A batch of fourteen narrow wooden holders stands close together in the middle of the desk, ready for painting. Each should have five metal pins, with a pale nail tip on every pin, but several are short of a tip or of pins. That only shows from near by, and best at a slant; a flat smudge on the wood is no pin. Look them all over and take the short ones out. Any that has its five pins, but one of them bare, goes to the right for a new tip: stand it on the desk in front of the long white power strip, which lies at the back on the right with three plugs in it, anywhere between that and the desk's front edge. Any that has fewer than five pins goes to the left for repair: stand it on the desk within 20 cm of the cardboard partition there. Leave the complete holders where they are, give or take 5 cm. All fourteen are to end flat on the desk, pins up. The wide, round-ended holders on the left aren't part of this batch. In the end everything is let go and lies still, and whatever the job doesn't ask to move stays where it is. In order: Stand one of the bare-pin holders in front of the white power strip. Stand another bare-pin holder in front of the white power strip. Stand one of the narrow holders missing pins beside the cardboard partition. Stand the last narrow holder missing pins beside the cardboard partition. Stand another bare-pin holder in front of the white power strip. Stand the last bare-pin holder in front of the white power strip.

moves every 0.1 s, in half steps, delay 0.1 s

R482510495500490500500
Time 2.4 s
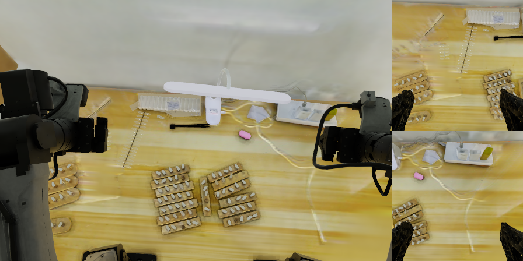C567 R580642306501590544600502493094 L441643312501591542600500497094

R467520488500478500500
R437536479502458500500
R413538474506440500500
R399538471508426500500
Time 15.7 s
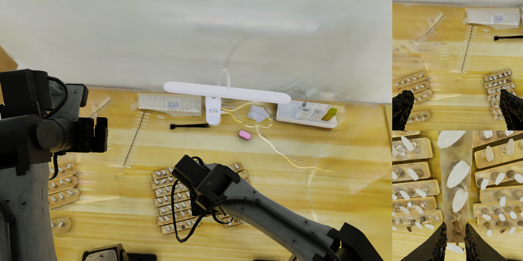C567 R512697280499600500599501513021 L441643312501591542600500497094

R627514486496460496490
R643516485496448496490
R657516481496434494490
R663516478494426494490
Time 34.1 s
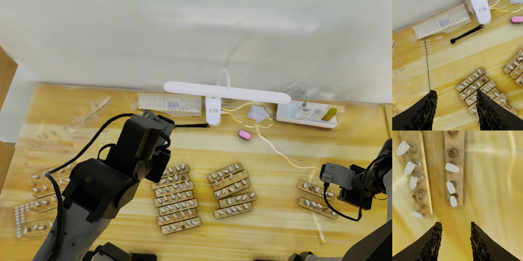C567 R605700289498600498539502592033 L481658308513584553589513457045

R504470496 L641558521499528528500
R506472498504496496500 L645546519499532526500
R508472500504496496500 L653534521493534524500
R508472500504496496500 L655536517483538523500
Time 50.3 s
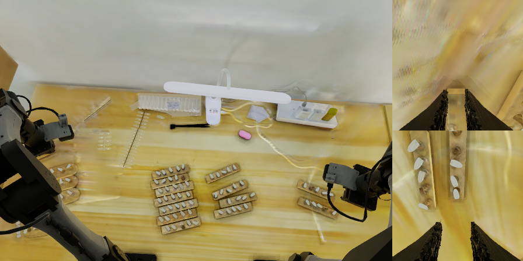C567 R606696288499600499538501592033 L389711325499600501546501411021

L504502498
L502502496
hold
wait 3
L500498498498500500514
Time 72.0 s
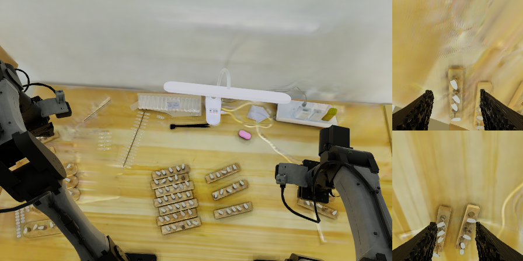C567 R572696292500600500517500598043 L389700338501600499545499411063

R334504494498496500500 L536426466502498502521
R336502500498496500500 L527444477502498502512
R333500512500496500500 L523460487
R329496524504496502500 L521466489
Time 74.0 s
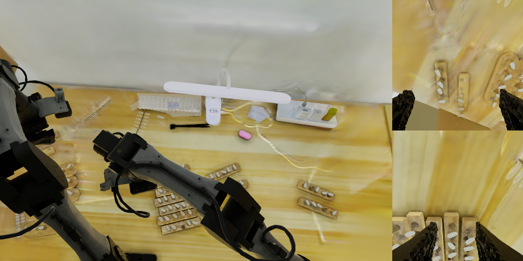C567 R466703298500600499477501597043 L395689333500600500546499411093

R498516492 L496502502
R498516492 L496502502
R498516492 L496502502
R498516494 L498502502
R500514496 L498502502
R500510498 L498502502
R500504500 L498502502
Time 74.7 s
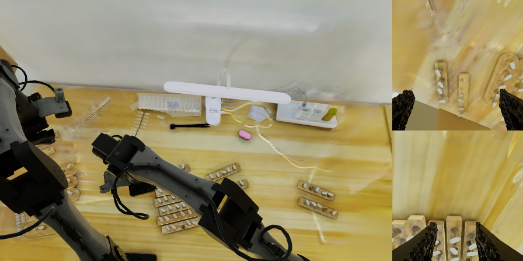C567 R466705297501600498476502597043 L395689333500600500546499411093

L498502502
L498502502
hold
R498506498
R498514496
R498518496
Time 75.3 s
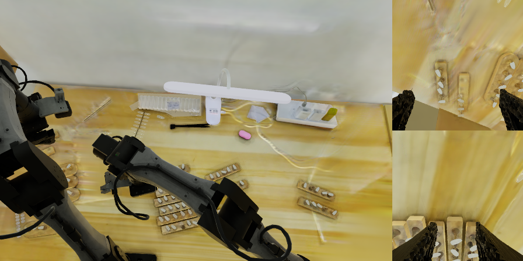C567 R466707297502600498477502597043 L395689333500600500546500411093

R494516500
R492508504
R492506506502502506500
R494502504
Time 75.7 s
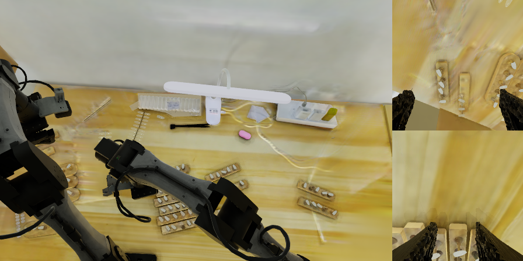C567 R466710296503600498477503597043 L394689333500600500546500411093

R494498502
R494492504
R494492504
R496492502
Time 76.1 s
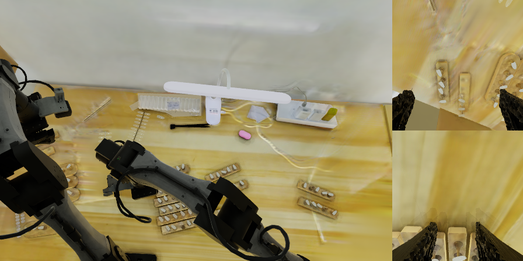C567 R466711296503600498477502597043 L394689333500600500546500411093

R496492502
R496492502
R498492502
R498492502
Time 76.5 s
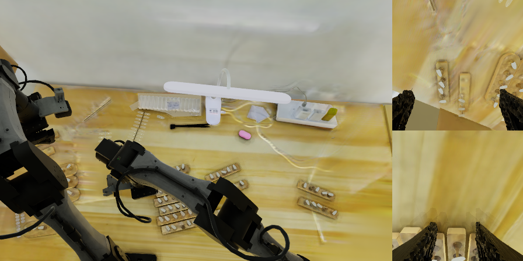C567 R466711296502600498477502597043 L394689333500600500546500411093

R498492502
R498492502
R498492502
R498492502
R498492502
R498492502
R498492500
R498506500
R498520500500500500500
R499506512502498504500
R503490520504496506500
R511490519504496506500
R519490517502496504500
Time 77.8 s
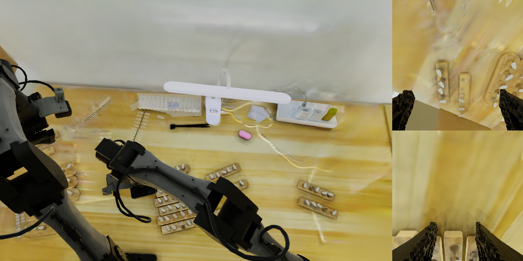C567 R465712297500600499477501597043 L394689333500600500546500411093

R525490513502496504500
R524490511502494504500
R518492505502494502500
R512492505502494502500
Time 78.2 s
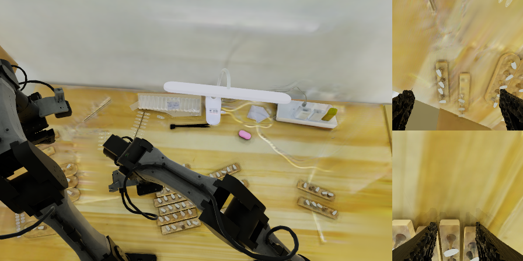C567 R469711299500600500478500598043 L394689333500600500546500411093

R504504492500496500500
R501516484498498496500
R501516484
R503514488
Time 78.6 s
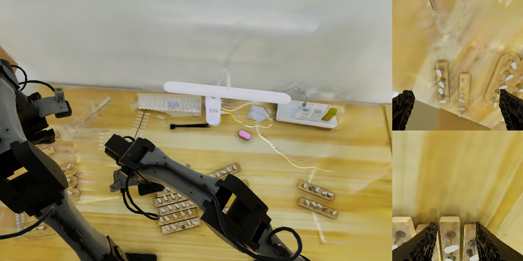C567 R470711299500600500478500598043 L394689333500600500546500411093

R503514488
R503514488
R503514488
R503514488
R505514488
R504514492
R506512498
R506508502
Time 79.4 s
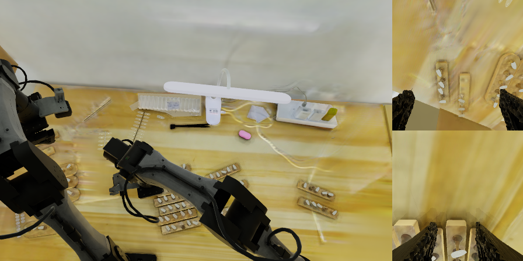C567 R469712297501600499477501597043 L394689333500600500546500411093

R506508502
R504508502
R504506504
R502506504
R502506502
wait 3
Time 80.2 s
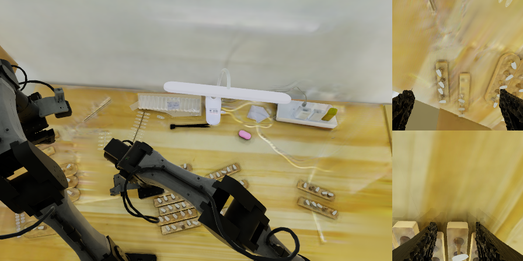C567 R470713297502600499477501597043 L394689333500600500546500411093

hold
R500498500500500502493
R500498500500498502493
R498498500500498500486
R498496502500498500486
R498496502500498500486
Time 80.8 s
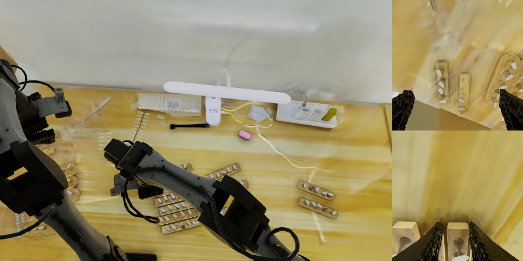C567 R470713297502600499477502597028 L394689333500600500546500411093

R498496502500500502486
R498496502500500500487
R498496502500500500488
R498496502500500502493
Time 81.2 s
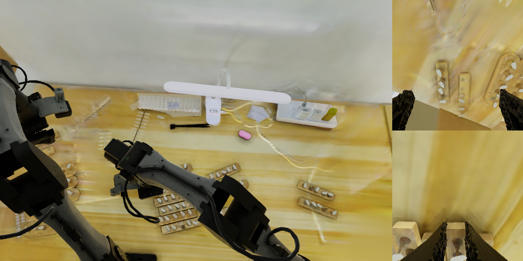C567 R470713297502600499477502597021 L394689333500600500546500411093

R498496502500500500493
R498488502500500500493
R500478502
R502458498
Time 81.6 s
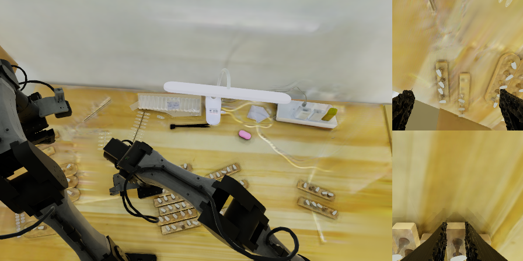C567 R469712298500600500477501597021 L394689333500600500546500411093

R504442496
R504430494
R504426490
R511436486496500496490
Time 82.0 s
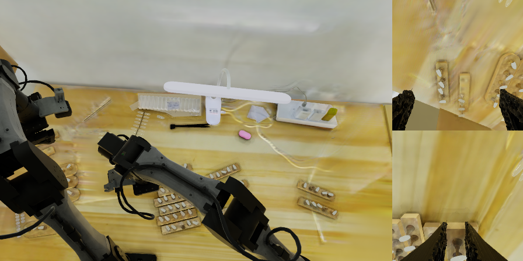C567 R467705299499600500477499597021 L394689333500600500546500411093

R513446485496500494490
R515464485496500494490
R513474487496500494490
R513486489496500494490
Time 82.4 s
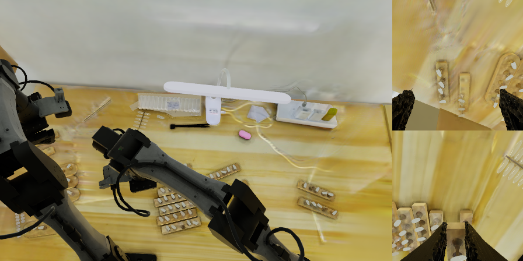C567 R467697299499600500477499597021 L394689333500600500546500411093

R510492490496500494490
R508496492496500496490
R508500492
R508500492
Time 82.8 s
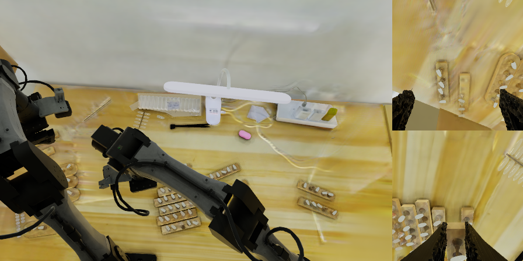C567 R467696298500600500477500597021 L394689333500600500546500411093

R506498492
R506498492
R504498494
R502498496
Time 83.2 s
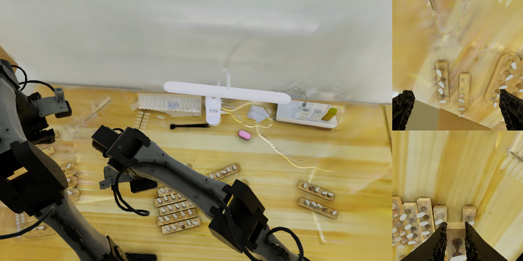C567 R468696298501600499477501597021 L394689333500600500546500411093

hold
hold
hold
R520500501500504500490
R540500504
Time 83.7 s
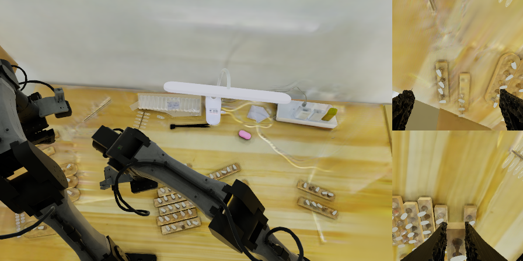C567 R468696298501600499477502597021 L394689333500600500546500411093

R574498507502510500490
R587480522508514508490
R608466537511520517490
R622466544515522519490
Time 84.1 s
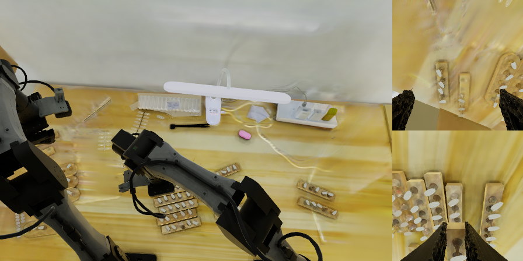C567 R483700295509599493483509598021 L394689333500600500546500411093

R636478544513524517490
R640486543513522515490
R642492543517522513490
R644492539522522511490
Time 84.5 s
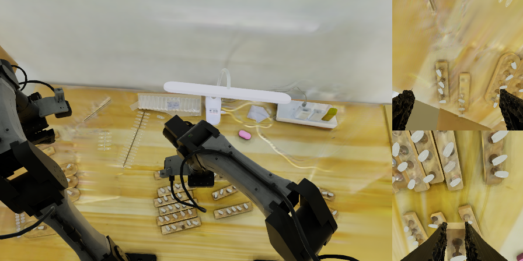C567 R510698300506600493501507600021 L394689333500600500546500411093

R646492539524522511490
R650492543524520509490
R654494545522520507490
R656496543518518503490
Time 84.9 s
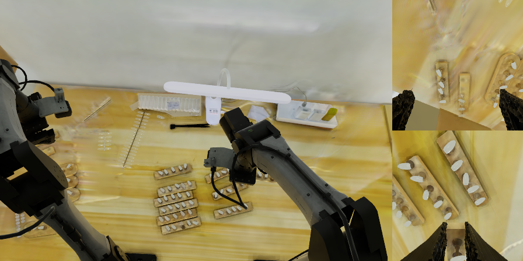C567 R536698303502600496519503598021 L394689333500600500546500411093

R654498539516516503490
R654498537514512501490
R643504533510508500490
R629510528504504500490
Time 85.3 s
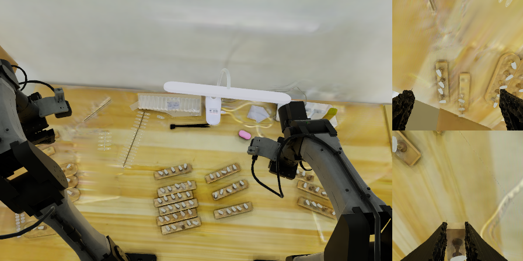C567 R563698307500600498536501593021 L394689333500600500546500411093

R597534527502498500490
R573552531502496500490
R539558528506492500490
R519560527508492498490
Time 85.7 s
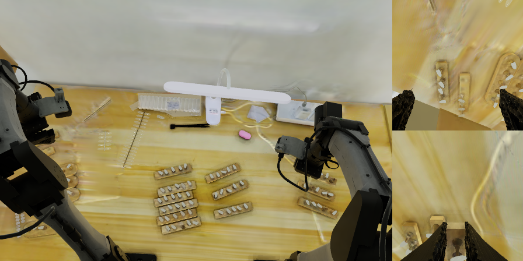C567 R580704308499600495542505591021 L394689333500600500546500411093

R507550520510492498490
R503544514508494500490
R503528514508496500490
R503518514508496500490
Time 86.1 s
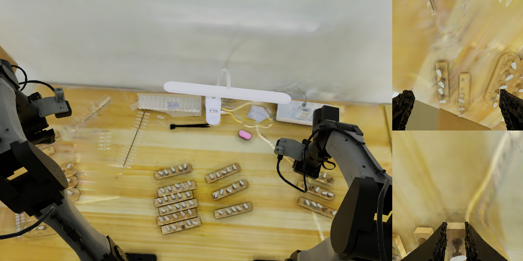C567 R581710310500600496540504592021 L394689333500600500546500411093

R502512510506496500490
R500512506
R500512504
R500512502
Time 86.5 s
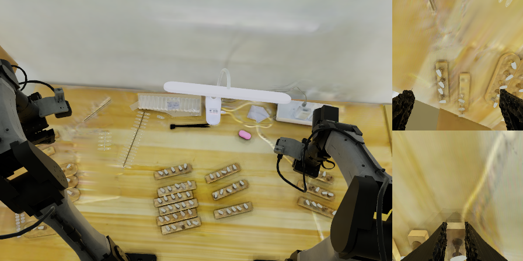C567 R581711311500600497539503592021 L394689333500600500546500411093

R500510502
R500506502
hold
hold
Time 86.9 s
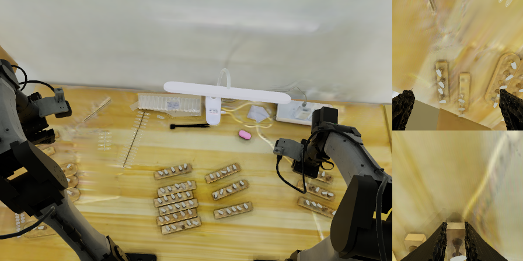C567 R581712311500600498538502593021 L394689333500600500546500411093

hold
hold
hold
R500500498500500500514
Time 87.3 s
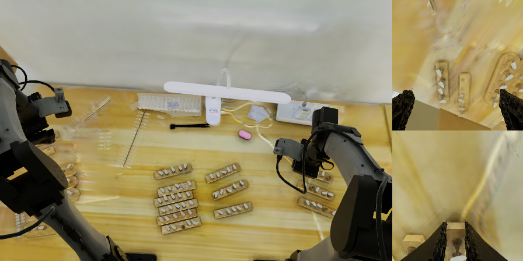C567 R581712311500600499538501593021 L394689333500600500546500411093

R500500500500500500514
R500498500500500500510
hold
hold
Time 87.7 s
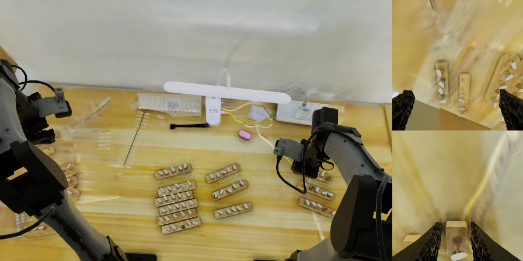C567 R581712311500600499538502593033 L394689333500600500546500411093

hold
R498484502
R496470502
R492442504500500500510
R488414503500500500510
R457402488502494500506
R424402464502486500500
R383430432498476500500
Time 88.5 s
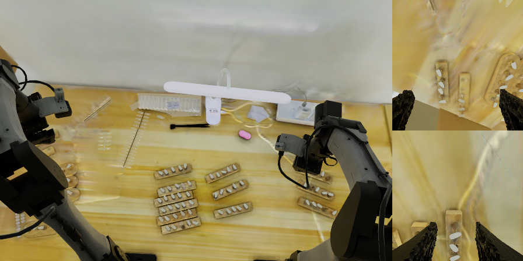C567 R579704312500600500535500593043 L394689333500600500546500411093

R364460414496474500500
R359488395492472500500
R363496395492474500500
R368494406496474498500
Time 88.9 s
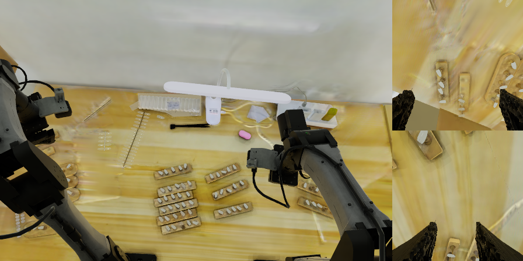C567 R556698301500600500514500599044 L394689333500600500546500411093

R370492410498476498500
R374492412498478498500
R380494414500480498500
R394494421500486498500
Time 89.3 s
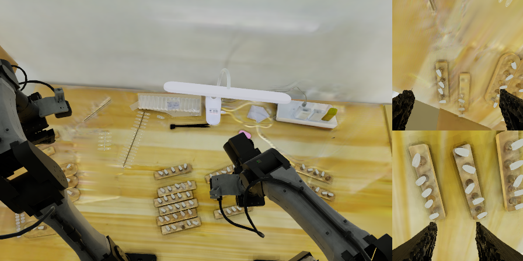C567 R532699287500600499491501600044 L394689333500600500546500411093

R401496429500490498500
R414500446500494498500
R418500458502496500500
R433508477
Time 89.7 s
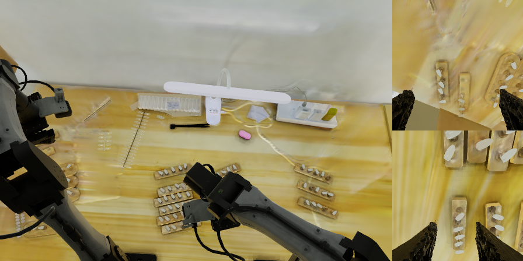C567 R517701275503600497477504597044 L394689333500600500546500411093

R445516487506504506500
R460520500506506506500
R472520507506506506500
R482514505504506506500
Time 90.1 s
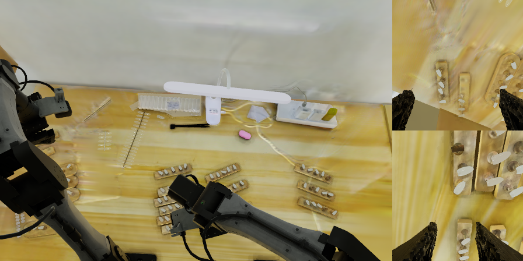C567 R511704272503600497476503597044 L394689333500600500546500411093

R488508501504504504500
R490504500
R492502500
R494502498
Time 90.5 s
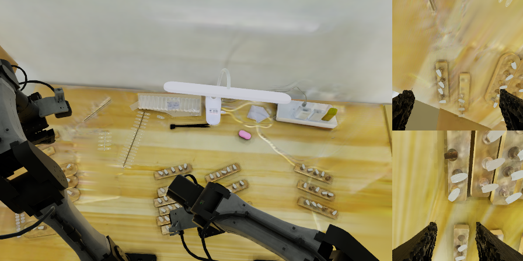C567 R509705272501600498476502597044 L394689333500600500546500411093

R494502498
R496500498
hold
hold
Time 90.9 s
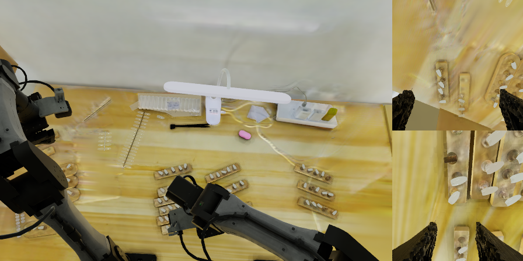C567 R509705272501600499477501597044 L394689333500600500546500411093

hold
hold
R498508502
R498516502
R498522502
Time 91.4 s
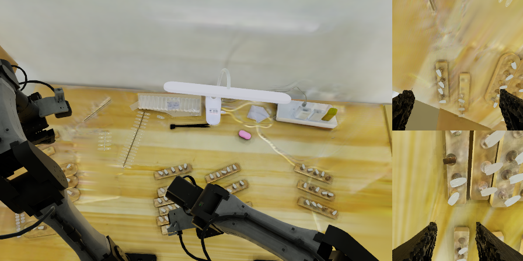C567 R509705272501600499478501598044 L394689333500600500546500411093

R500524502
R498518504
R496514504
R496508504
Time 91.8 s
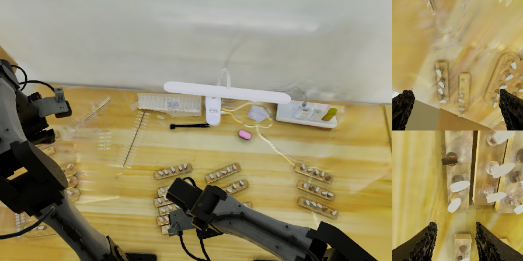C567 R509709272501600499478502597044 L394689333500600500546500411093

R498504502
hold
hold
hold
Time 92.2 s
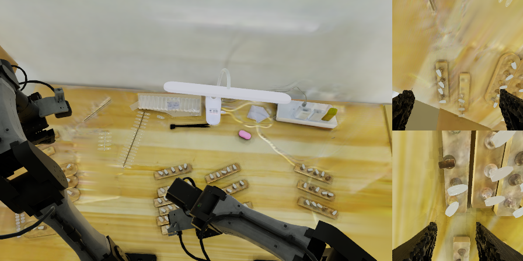C567 R508709272500600499478501597044 L394689333500600500546500411093

hold
R500508502
R496514504502500500500
R498518504
R500516502
R484502505
R468488506502500502500
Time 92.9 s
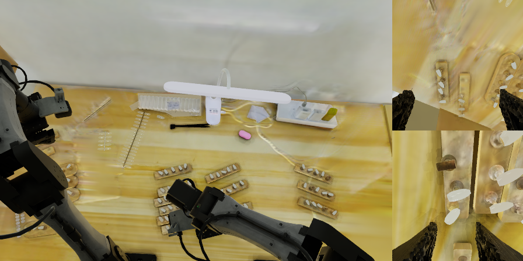C567 R508712272501600499478501597044 L394689333500600500546500411093

R458486506
R452480508504502506500
R466484506
R478488505
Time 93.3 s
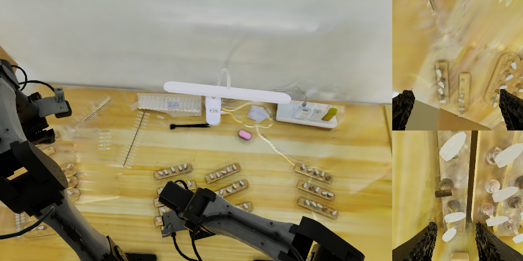C567 R504712271500600499477501597044 L394689333500600500546500411093

R492496502500502500500
R500502498500502498500
hold
hold
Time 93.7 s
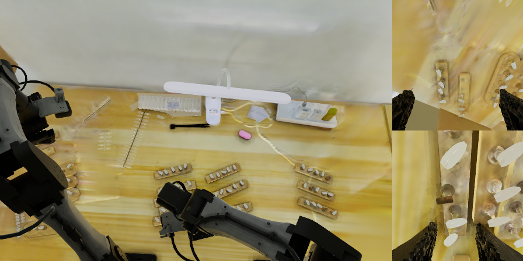C567 R503712271501600499478501598044 L394689333500600500546500411093

hold
hold
R502500502500500500493
R500500502500500500493
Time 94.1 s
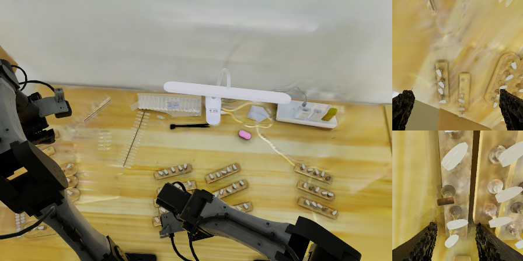C567 R503713271501600499478501598042 L394689333500600500546500411093

R500500502500498500486
R500500502500498500486
R500500502500500500486
R500498502500500500486
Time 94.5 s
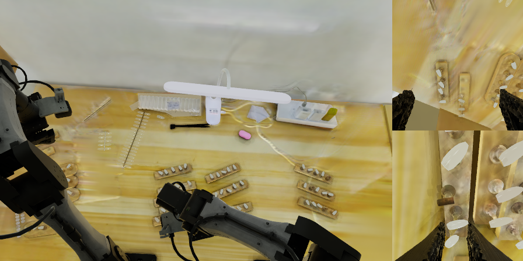C567 R503713271501600499478501598024 L394689333500600500546500411093

R500498502500500500487
R500498502500498500488
R500498502500500500493
R500498502500500500493
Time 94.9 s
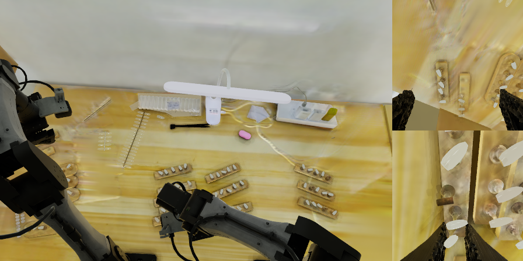C567 R503713271501600499478501598021 L394689333500600500546500411093

R500492502500500500493
R500484500
R500466500
R500450500
R498434502
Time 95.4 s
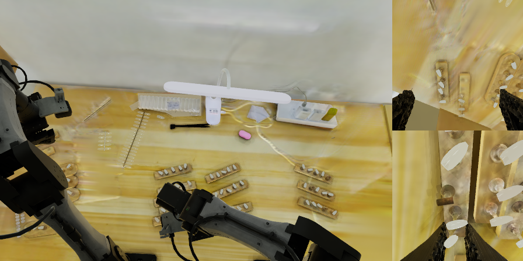C567 R503712271502600498478502598021 L394689333500600500546500411093

R500426502
R502428500
R506434498
R508450496
